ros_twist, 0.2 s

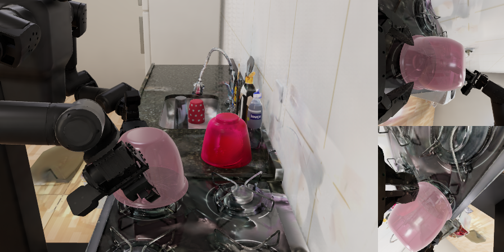R 363 -350 235, 22 67 -71, -53 69 49, 0. L 310 -148 202, 29 -90 -32, -95 -31 0, 95. Camera 457 -1094 747, -1 91 -41, 100 1 0

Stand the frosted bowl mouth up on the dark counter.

right_twist: {linear: {x: -0.020, y: 0.052, z: 0.002}, angular: {x: 0.02, y: 0.00, z: 0.01}}
right_gripper: {position: 0.000}
left_twist: {linear: {x: 0.009, y: -0.049, z: 0.009}, angular: {x: -0.01, y: 0.01, z: 0.00}}
left_gripper: {position: 0.095}
